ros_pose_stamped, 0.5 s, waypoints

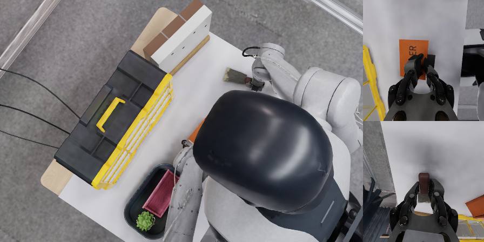R 149 -360 15, -1 1 -100, -25 97 1, 24. L 169 -96 78, -3 -53 -85, -100 6 0, 0. Camera 163 116 1601, 8 -13 -99, -85 -53 0
right_pose: {position: {x: 0.1487, y: -0.3598, z: 0.0146}, orientation: {x: 0.126, y: -0.992, z: -0.004, w: 0.003}}
right_gripper: {position: 0.0236}
left_pose: {position: {x: 0.1686, y: -0.0956, z: 0.0780}, orientation: {x: 0.661, y: -0.699, z: 0.190, w: 0.198}}
left_gripper: {position: 0.0000}

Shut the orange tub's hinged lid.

right_pose: {position: {x: 0.1503, y: -0.3604, z: 0.0149}, orientation: {x: 0.127, y: -0.992, z: -0.003, w: 0.004}}
right_gripper: {position: 0.0398}
left_pose: {position: {x: 0.1686, y: -0.0958, z: 0.0782}, orientation: {x: 0.661, y: -0.699, z: 0.190, w: 0.198}}
